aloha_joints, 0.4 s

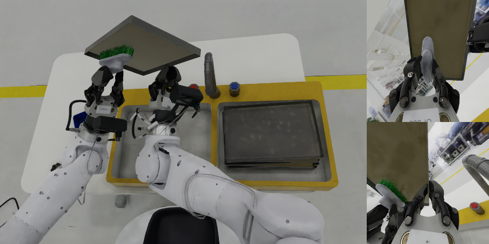R joints -54 -77 10 -68 12 10 -73, 557 -57 310, 96 -7 28, 17 -66 -73, 2. L joints 77 -81 -61 -66 124 38 38, 523 64 351, 70 -45 56, 18 -64 -74, 22. Camera 145 -211 867, 42 17 -89, 4 -98 -17
[1.348, -1.420, -1.066, -1.149, 2.163, 0.666, 0.666, 0.20, -0.934, -1.336, 0.173, -1.187, 0.210, 0.180, -1.270, 0.02]

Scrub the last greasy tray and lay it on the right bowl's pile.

[1.458, -1.374, -1.068, -1.269, 2.179, 0.683, 0.648, 0.00, -0.935, -1.336, 0.173, -1.188, 0.209, 0.180, -1.270, 0.00]
